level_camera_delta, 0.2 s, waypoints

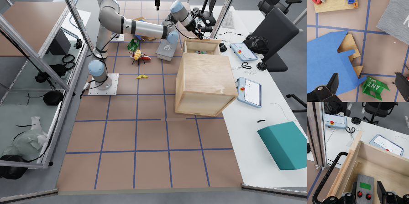R 380 637 943, 74 67 -3, 20 -26 -94, 35. L 44 646 1390, -3 100 -4, 13 -3 -99, 89. Camera 993, 2 87 49, 100 -2 0

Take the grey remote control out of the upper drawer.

R490539484516508513501
